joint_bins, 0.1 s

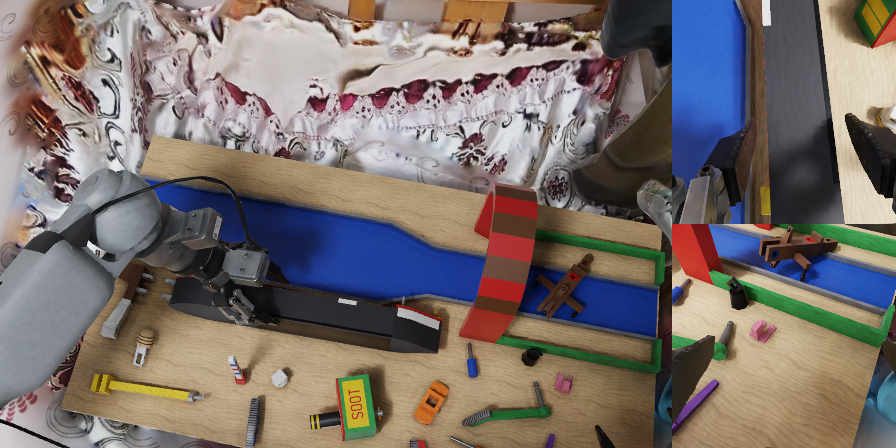R joints -114 79 73 134 19 -29 -42, 301 -326 233, 79 23 -57, 27 -96 -1, 100. L joints 4 -36 35 -87 -22 14 75, 455 149 214, -9 -57 -82, -99 15 0, 58. Camera 106 59 1290, 40 1 -92, 3 -100 0

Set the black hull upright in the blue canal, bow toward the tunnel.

128 128 128 128 128 128 128 255 128 127 128 128 129 128 127 144
